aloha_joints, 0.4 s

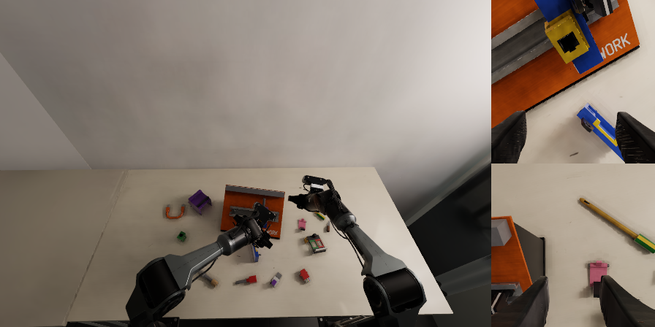R joints 17 94 -73 -8 47 30, 402 -224 191, 48 0 -87, -17 -98 -10, 41. L joints -52 108 -82 16 50 -20, 309 -20 140, 41 -11 -91, -61 -78 -17, 71. Camera -52 34 926, 67 -2 -74, -1 -100 2
[-0.910, 1.885, -1.434, 0.278, 0.877, -0.354, 0.71, 0.292, 1.639, -1.282, -0.143, 0.818, 0.516, 0.41]

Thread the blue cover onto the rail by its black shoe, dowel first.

[-0.793, 1.814, -1.332, -0.063, 0.869, -0.825, 0.85, 0.287, 1.781, -1.009, -0.218, 0.615, 0.618, 0.40]
